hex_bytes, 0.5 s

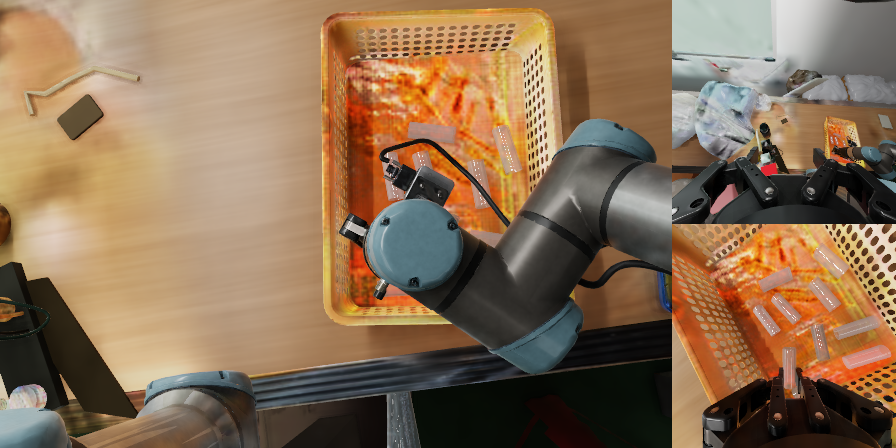R -60 861 93, -14 99 8, 86 16 -48, 21. L -505 199 -36, -3 88 47, 99 -4 14, 88. Camera 906, -15 98 15, 99 15 0

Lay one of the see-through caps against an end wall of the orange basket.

7FE8057FC800800800FFF800800800800800800000
